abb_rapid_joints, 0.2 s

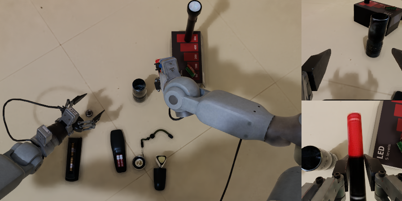R joints -16 52 -51 90 98 -25 49, 537 -121 178, 48 7 -87, 15 -99 0, 22. L joints 28 -41 62 -71 -55 -33 8, 480 123 161, 61 -72 -35, -76 -64 0, 84. Camera 97 -21 1460, 27 -3 -96, -12 -99 0
T_ROB_R: MoveAbsJ [-16.1,52.4,-50.7,89.7,98.0,-25.4,49.1], vmax, fine, tool0;
T_ROB_R: g_MoveTo 22.5;
T_ROB_L: MoveAbsJ [28.3,-41.0,62.1,-70.6,-54.8,-32.7,8.2], vmax, fine, tool0;
T_ROB_L: g_MoveTo 84.1;

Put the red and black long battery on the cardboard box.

T_ROB_R: MoveAbsJ [-14.0,52.7,-50.5,85.5,99.6,-24.2,48.1], vmax, fine, tool0;
T_ROB_R: g_MoveTo 0.0;
T_ROB_L: g_MoveTo 85.4;
